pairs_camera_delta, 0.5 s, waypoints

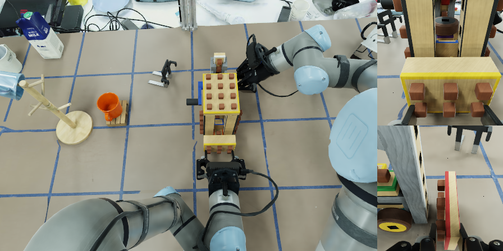R 157 -147 876, -67 30 67, 0 -91 42, 27. L 95 86 763, 3 -58 81, 100 -1 -5, 78. Camera 802, -5 -42 -91

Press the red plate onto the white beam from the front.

R: position x=-10 y=+3 z=+1 rotation rx=-0.6 ry=-0.2 rz=-0.4 grip=-27 | L: position x=+0 y=+0 z=+0 rotation rx=+0.1 ry=+0.0 rz=-0.1 grip=-40
